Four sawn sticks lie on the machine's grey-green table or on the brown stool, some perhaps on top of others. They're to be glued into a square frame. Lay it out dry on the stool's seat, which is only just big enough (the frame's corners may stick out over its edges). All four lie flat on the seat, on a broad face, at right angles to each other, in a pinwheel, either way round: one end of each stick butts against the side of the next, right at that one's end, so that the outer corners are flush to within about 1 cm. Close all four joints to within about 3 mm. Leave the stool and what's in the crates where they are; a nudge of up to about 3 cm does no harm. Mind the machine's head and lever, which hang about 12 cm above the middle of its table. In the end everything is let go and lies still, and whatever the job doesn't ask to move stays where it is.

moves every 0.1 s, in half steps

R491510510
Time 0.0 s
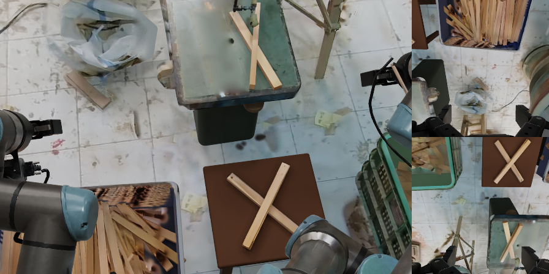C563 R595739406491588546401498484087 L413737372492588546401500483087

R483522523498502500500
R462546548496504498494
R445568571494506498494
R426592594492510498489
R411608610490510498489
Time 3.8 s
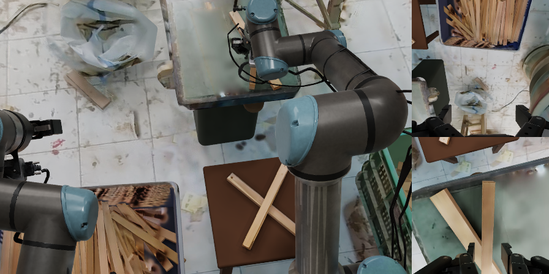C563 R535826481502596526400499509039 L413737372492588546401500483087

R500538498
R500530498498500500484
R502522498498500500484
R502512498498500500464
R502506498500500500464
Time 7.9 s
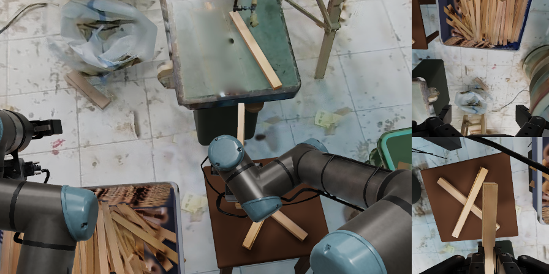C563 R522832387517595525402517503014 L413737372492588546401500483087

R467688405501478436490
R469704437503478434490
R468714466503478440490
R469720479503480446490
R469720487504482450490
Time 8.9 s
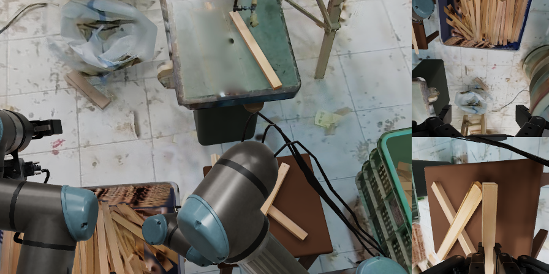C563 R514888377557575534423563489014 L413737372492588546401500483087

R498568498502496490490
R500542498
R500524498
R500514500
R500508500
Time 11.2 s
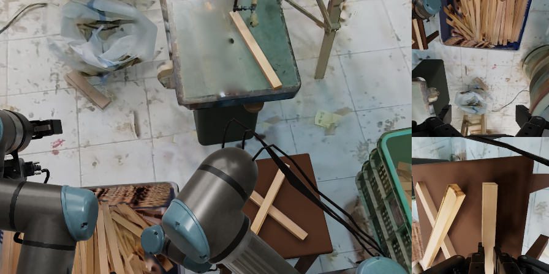C563 R514902376560572536427567488014 L413737372492588546401500483087

hold
hold
hold
hold
R500500500500502500514
R500500500500500500508
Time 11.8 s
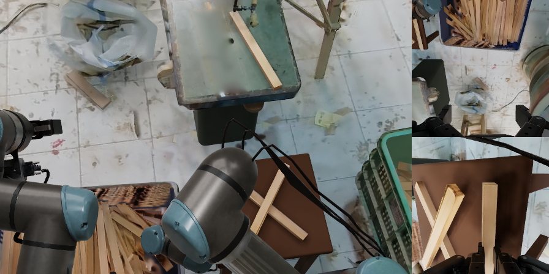C563 R514902376560572536426567488014 L413737372492588546401500483087

R488490497500500500510
R474480495500500500510
R464468494500500502507
R454458494500500504500
R466456496495500528510
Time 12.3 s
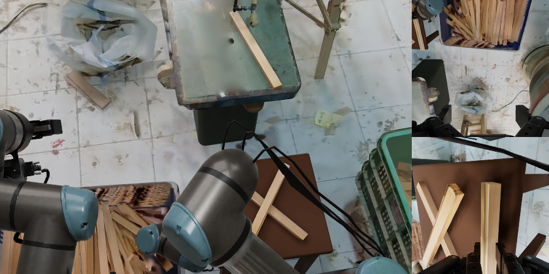C563 R510899375559572536426566488025 L413737372492588546401500483087

R480456497492500550510
R500456500488500579517
R514452503485500599516
R520452505485500603517
R520450507487500599515
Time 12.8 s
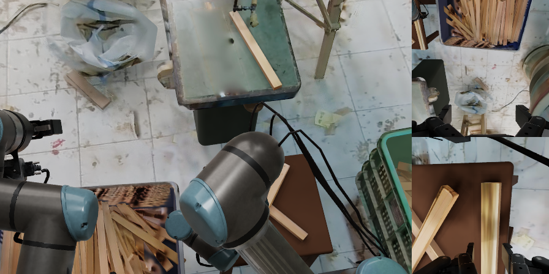C563 R510895375532590530408537486041 L413737372492588546401500483087

R516454507492498580510
R512462505495498562508
R508472504498498540500
R504482502499498524500
R504490500499500512500
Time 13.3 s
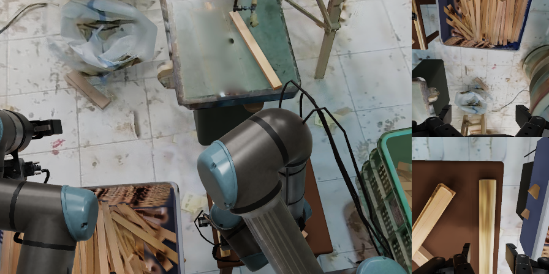C563 R512889376498597526401502485051 L413737372492588546401500483087

R502496500
hold
hold
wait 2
R516500503500508500500
R532500508500518500500
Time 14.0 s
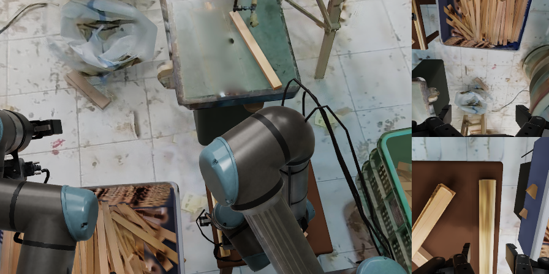C563 R513889376496597526401500486051 L413737372492588546401500483087

R569502519500538500500
R602506529500556500500
R628508538500572500500
R646510541500582500500
R640510539500578500500
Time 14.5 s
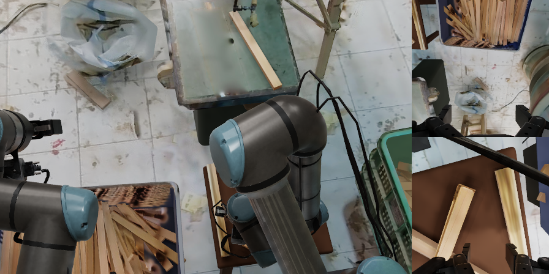C563 R527889381503597526401500515051 L413737372492588546401500483087

R630508536500572500500
R603506527500558500500
R579504520500544500500
R553504513500530500500
R532502508500518498500
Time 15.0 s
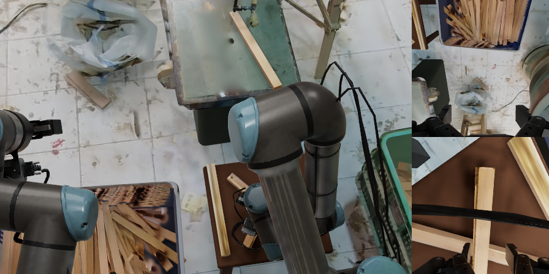C563 R542890385510597523409499542051 L413737372492588546401500483087

R516502503500510498500
R508500502
R504500500
hold
hold
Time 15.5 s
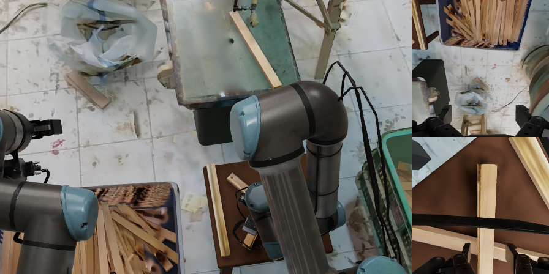C563 R544891385512597523411500545051 L413737372492588546401500483087

hold
R502516502
R502534502
R502548500
R504556500
R502556500
R502552498
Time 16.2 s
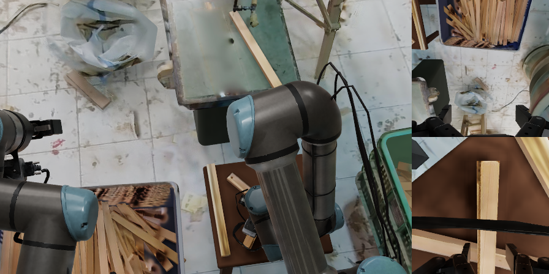C563 R544897385512597523411500545051 L413737372492588546401500483087

R502540498500500500484
R502528498500500500484
R502516498500500500464
R502508498500500500464
R500504500500500500475
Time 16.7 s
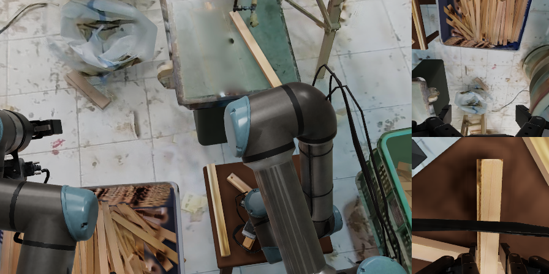C563 R544901385512597523411500545030 L413737372492588546401500483087

R500504500500500500480
R500486500500500500490
R500466498500500500490
R500456498500500500490
R500448498
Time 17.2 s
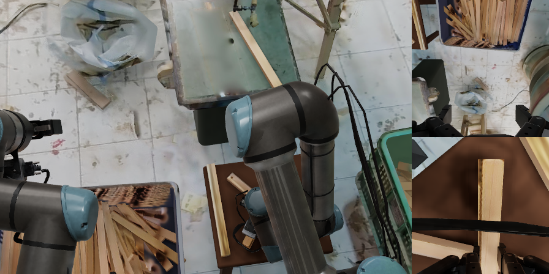C563 R544898385512596523411500545026 L413737372492588546401500483087

R500460498
R500472498
R500484498
R500492498
hold
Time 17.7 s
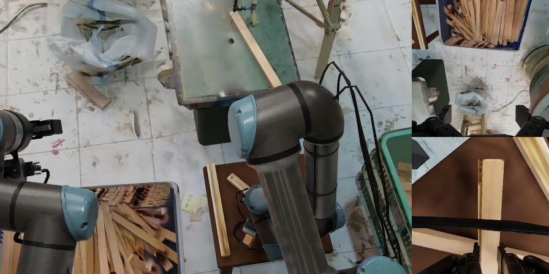C563 R544894385512596524411500545026 L413737372492588546401500483087

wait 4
R499502516500508500490
R498504534500518500490
R494508574500542500490
R489512607500562500490
R485514645500586500490
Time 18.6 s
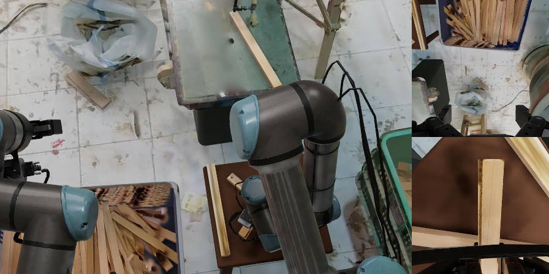C563 R543895392515597521418500558026 L413737372492588546401500483087

R482516671500602500490
R481514681500608500490
R481514683500608500490
R484510665502598500490
R487510647502586500490
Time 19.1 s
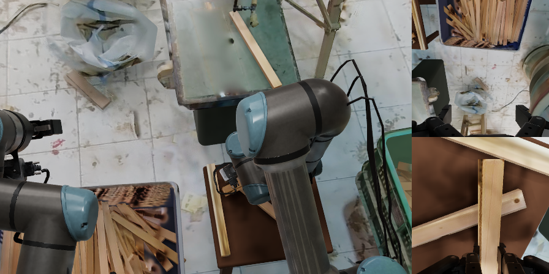C563 R540897418524597511459500591026 L413737372492588546401500483087

R490508615502566500490
R494508584500552500490
R497506554500534500490
R500504532500520500490
R499504518500510500490
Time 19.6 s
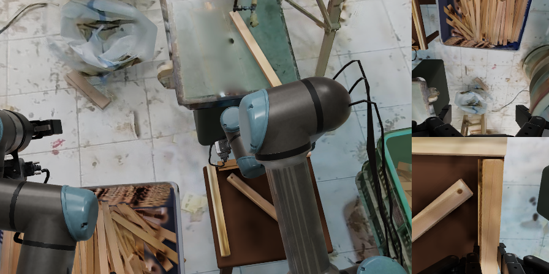C563 R539898430526597505483499599026 L413737372492588546401500483087

R500504508
R500504504
R502504502
R502504502
R502504500
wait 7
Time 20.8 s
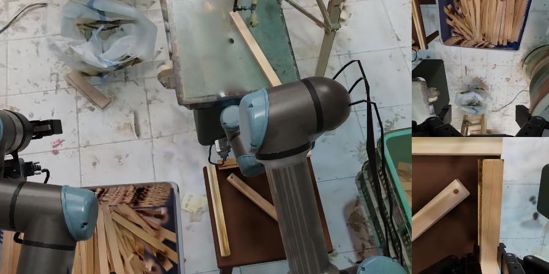C563 R539898431526597504484500599026 L413737372492588546401500483087

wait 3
R498510500
R498520500
R498530500
R496536500
R492532498
R488524499
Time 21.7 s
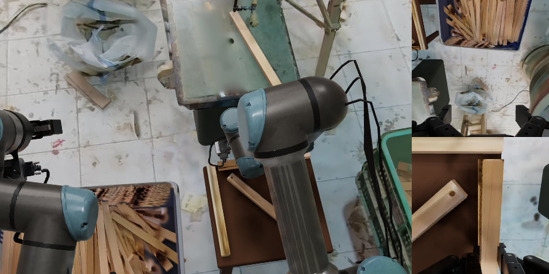C563 R539902431526597504485500599026 L413737372492588546401500483087

R484516497
R480510497
R484506497
R488502497
R494502496
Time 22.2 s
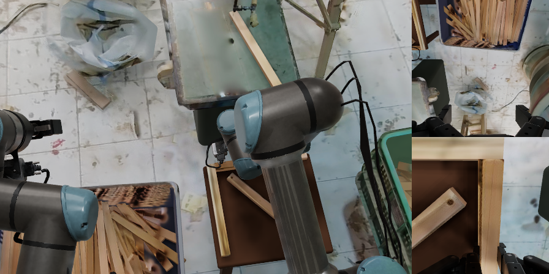C563 R537904431526597505485499599026 L413737372492588546401500483087

R496500496
hold
hold
R498500498498500500523
R498500498498500500523
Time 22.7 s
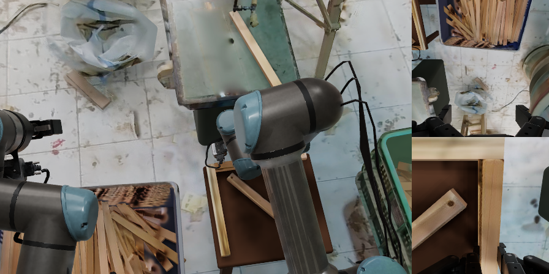C563 R537904431526597504485500599026 L413737372492588546401500483087

R498500498498500500523
R498498500500500500523
R500478500500500500516
R500460500
R502416496500490500500
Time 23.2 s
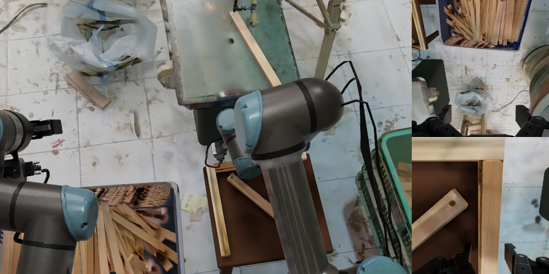C563 R537902431526597504485500599049 L413737372492588546401500483087

R506378492500482500500
R511340481500460500500
R515314471500442500500
R520298463502428500500
R522288459502418500500
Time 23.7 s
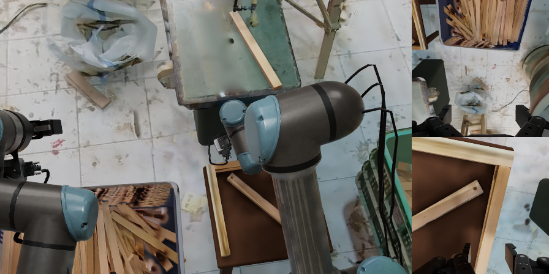C563 R537882428524597508468500595050 L413737372492588546401500483087

R524284461502412500500
R524282467502408500500
R524282491500400500500
R525284513500392498500
R521302559500386498500
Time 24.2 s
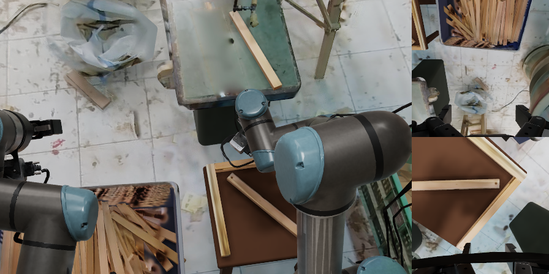C563 R541847425516597519424500564050 L413737372492588546401500483087

R519318597502380498500
R513354640502384500500
R510380672502388500500
R507412694502398500500
R504434708502406500500
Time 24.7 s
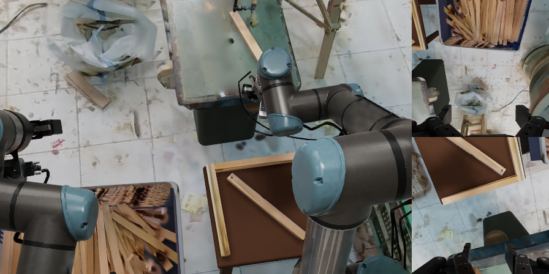C563 R542825445503597525401500511050 L413737372492588546401500483087

R504458708502414500500
R502472706502420500500
R503494680500426500500
R502510656500428500500
R503524612500446500500
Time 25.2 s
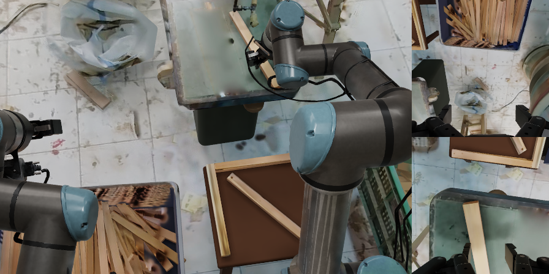C563 R543822474492597524405500470050 L413737372492588546401500483087

R502534576500464500500
R502528544500480500500
R501520524500490500500
R503512512
R502506506
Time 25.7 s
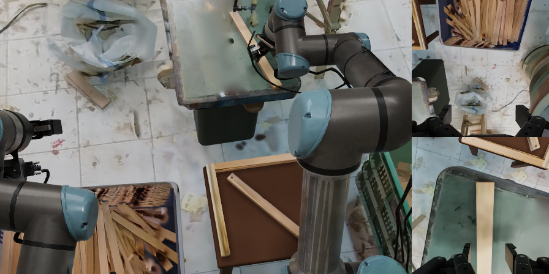C563 R543825481489597523409499458050 L413737372492588546401500483087

R502504504
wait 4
R502516502
R502534504
R502546504
R502556500
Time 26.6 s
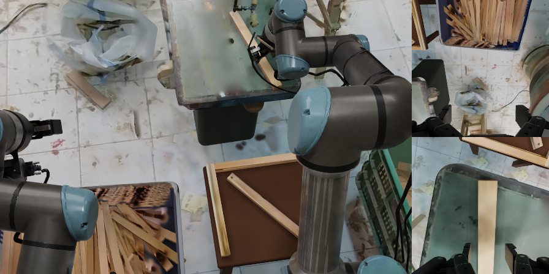C563 R543829482489597523409500458050 L413737372492588546401500483087

R502556500
R502552498
R500540498500500500486
R500528498500500500486
R500516498500500500466
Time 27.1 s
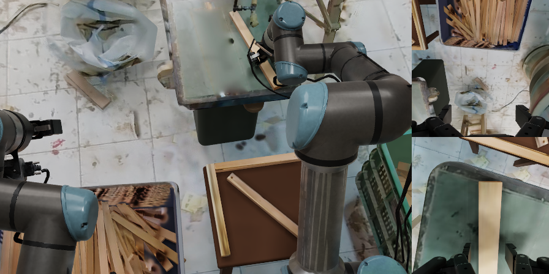C563 R543835482489597524409500458044 L413737372492588546401500483087

R500508498500500500466
R500504498500500500476
R500504498500500500479
R500492496500500500489
R502480494500500500489
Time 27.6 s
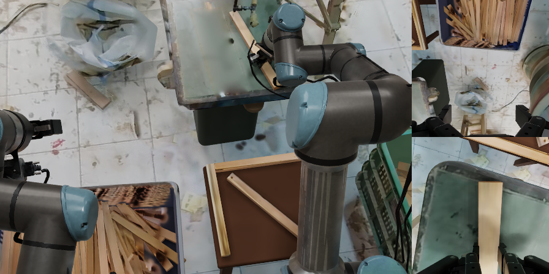C563 R543836482489596524409500458027 L413737372492588546401500483087

R505466486498500500489
R509452480
R509450480
R509456480
R507468486
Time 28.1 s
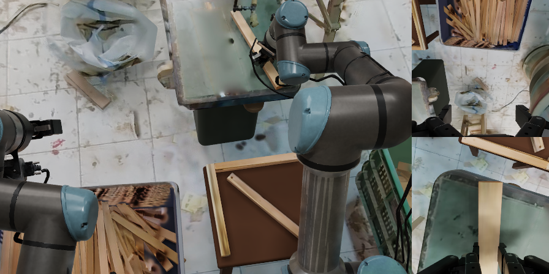C563 R544831479489597523409499458027 L413737372492588546401500483087

R506478490
R504486494
R502490498
R500492500
R500492500
R500494500
R500494500
R500494500
R500494500
R500492502
R500492502
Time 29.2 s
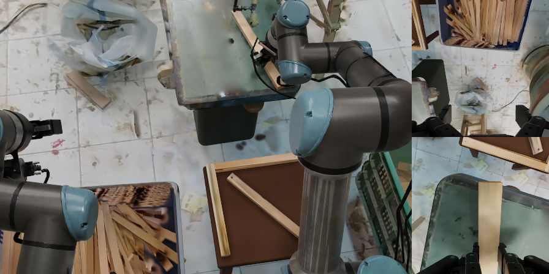C563 R545829478489597523409499458027 L413737372492588546401500483087

R500494500
R500496502
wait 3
R499494482502508500490
R500492462502514500490
R500486416502528500490
R498480374500540500490
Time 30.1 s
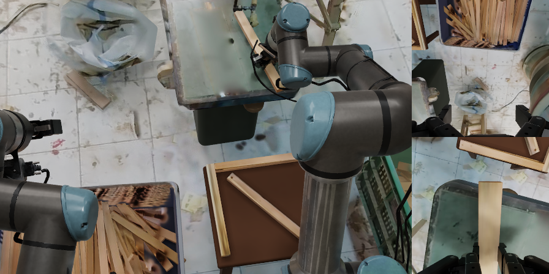C563 R545828474490597524407500463027 L413737372492588546401500483087

R496476334500550500490
R497472306500556500490
R496476286500562500490
R495482276500566500490
R495494270500568500490
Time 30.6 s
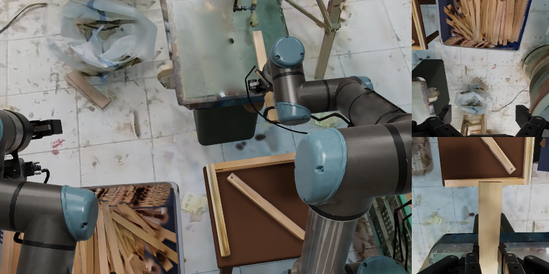C563 R544824446497597526400499492027 L413737372492588546401500483087

R495504268500572500490
R495520268500574500490
R495532270500578500490
R493552274500582498490
R493568278500584498490
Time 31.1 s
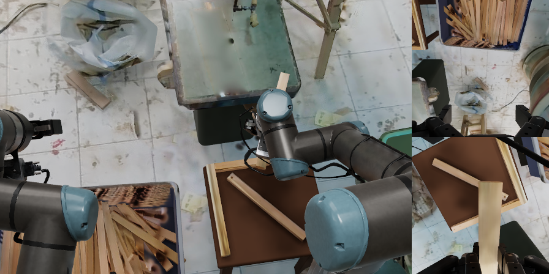C563 R543826415506597525404499527027 L413737372492588546401500483087

R492592288500588498490
R490610298502588498490
R489634314502590500490
R488652328502590500490
R486670344500586500490
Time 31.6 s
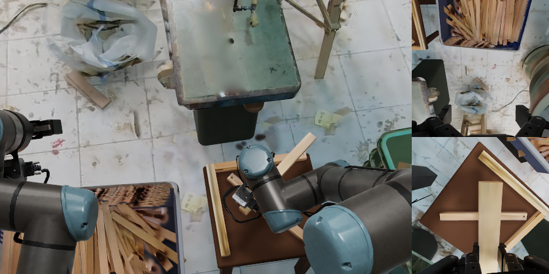C563 R540845383518597519429500570027 L413737372492588546401500483087

R487682354500582498490
R485688363500574498490
R485692367500568498490
R488692376500564498490
R488690382500560498490
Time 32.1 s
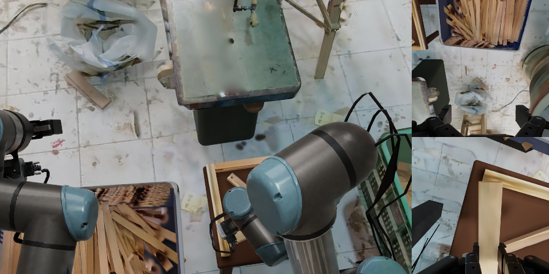C563 R538873363524597510461500592027 L413737372492588546401500483087

R491674402500554500490
R492656418500550500490
R495624442500536500490
R498598460500524500490
R501564476500514500490
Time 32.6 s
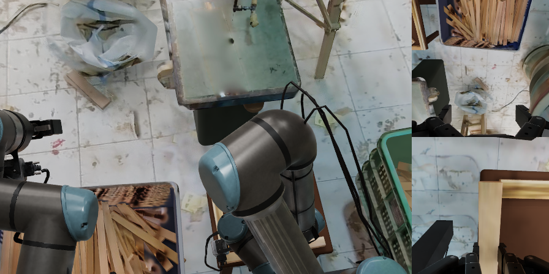C563 R537894352525597505483500599027 L413737372492588546401500483087

R501540486500506500490
R502522492
R500510496
R500506496
R500502498
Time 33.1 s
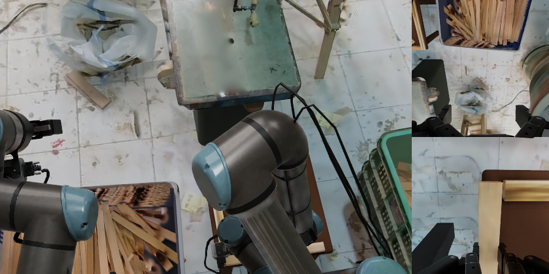C563 R537898351525597504485500599027 L413737372492588546401500483087

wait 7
R502512498
R502524500
R500532504
R498538508
R499532512
R497524516
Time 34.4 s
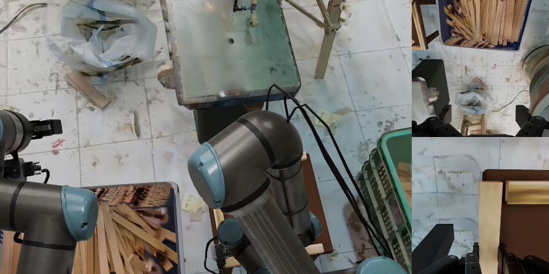C563 R537902351526597504485500599027 L413737372492588546401500483087

R497514518
R497508520
R499504516
R501502512
R500502508
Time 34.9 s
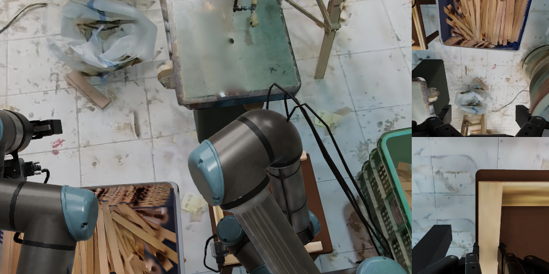C563 R536904353525597504485500599027 L413737372492588546401500483087

R500500506
R500500504
hold
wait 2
R500500502500500500523
R500500502500500500523
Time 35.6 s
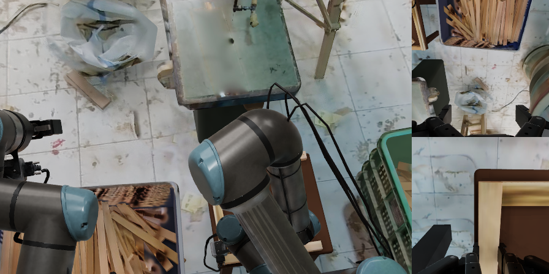C563 R536904354526597504485500599027 L413737372492588546401500483087

R500498502500500500523
R500498502500500500523
R500480502500500500516
R500462502
R505444512500484502500
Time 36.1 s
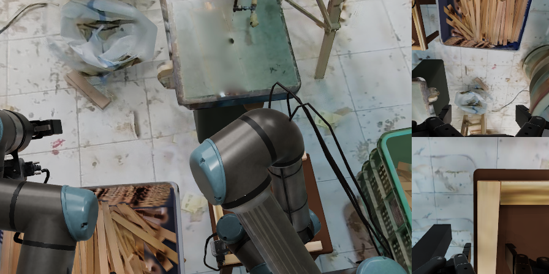C563 R536902354526597504484500599050 L413737372492588546401500483087

R511432521500468504500
R518442535498438506500
R524456545496412510500
R529472555494392510500
R531486561493380512500
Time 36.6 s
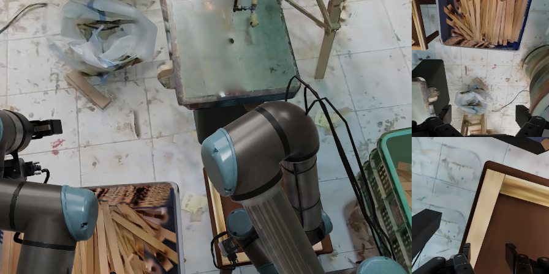C563 R539895360519598510452500588050 L413737372492588546401500483087

R535494562491372510500
R535498566491370510500
R537500566488368509500
R537500568488366507500
R539502568486364507500
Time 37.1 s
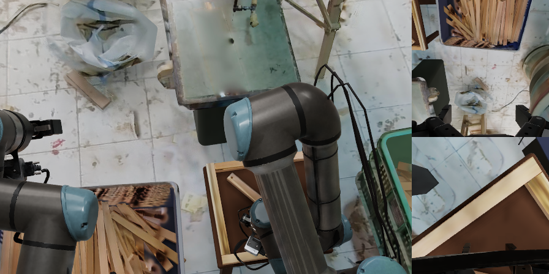C563 R544894369506599513409501541050 L413737372492588546401500483087

R539502570486362505500
R539502570484360503500
R542502572484358501500
R540500572486362499500
R539500570486366497500
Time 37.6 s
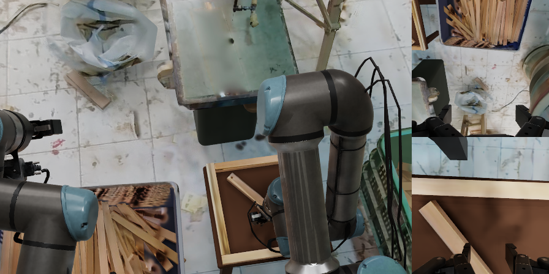C563 R550895378499600506403500474050 L413737372492588546401500483087

R535500562488380497500
R529500555490396496500
R522498541492422496500
R516498531496440496500
R511498521498462498500
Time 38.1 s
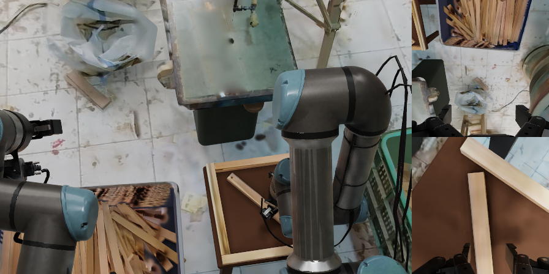C563 R554895385499600500428500430050 L413737372492588546401500483087

R507498514498478498500
R504498508500488500500
R502498504
hold
hold
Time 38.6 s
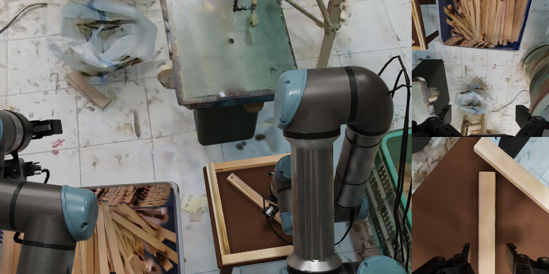C563 R555895386500600500434500425050 L413737372492588546401500483087

hold
hold
hold
R498518500
R500534500
R500548500
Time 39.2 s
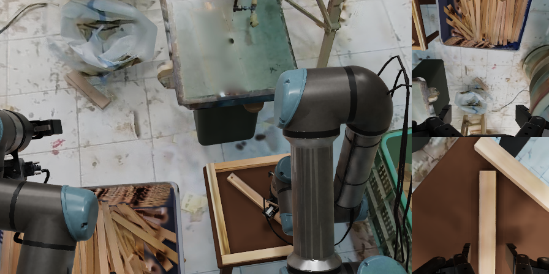C563 R555896386499600500434500425050 L413737372492588546401500483087

R500558500
R500556500
R500554498
R500540498498502498485
R500530498498502498485
